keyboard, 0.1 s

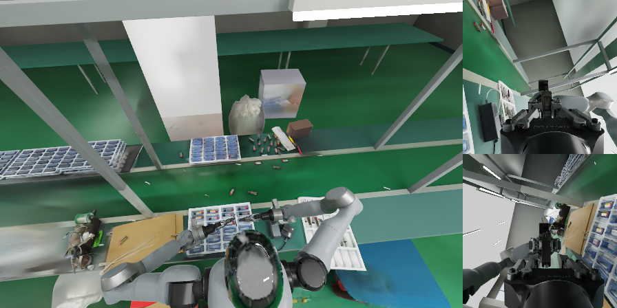R 28 1067 385, -99 2 -14, -2 97 24, 34. L -14 1064 391, 93 -7 37, 2 -97 -25, 16. Camera 1298, -2 77 64, 100 3 0

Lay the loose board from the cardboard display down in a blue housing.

R> a3 s1 x1 L> x4
